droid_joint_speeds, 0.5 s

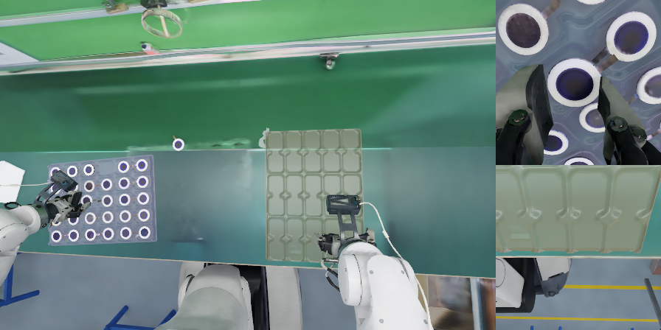R joints -99 71 77 -123 66 3 44, 310 -345 156, 8 0 -100, 1 -100 0, 125. L joints 22 -3 -4 -96 8 -24 -56, 379 479 56, 22 -13 -97, -50 -86 0, 35. Camera 453 -205 835, 6 15 -99, 0 -99 -15

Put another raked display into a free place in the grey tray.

[0.00, 0.00, 0.00, 0.00, 0.00, 0.00, 0.00, 0.00, 0.03, 0.03, 0.02, 0.04, 0.03, -0.06, 0.07, 0.80]
